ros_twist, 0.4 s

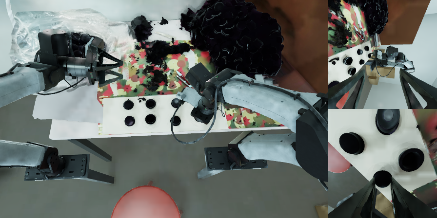R 155 -201 40, 4 6 -100, 82 -57 0, 34. L 259 71 199, 0 -98 -20, -4 -20 98, 75. Camera -103 -55 719, 39 -2 -92, -5 -100 0

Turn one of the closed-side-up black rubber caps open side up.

right_twist: {linear: {x: 0.037, y: 0.057, z: 0.084}, angular: {x: 0.44, y: -0.14, z: 0.13}}
right_gripper: {position: 0.031}
left_twist: {linear: {x: 0.000, y: -0.027, z: -0.030}, angular: {x: -0.07, y: 0.00, z: 0.05}}
left_gripper: {position: 0.075}
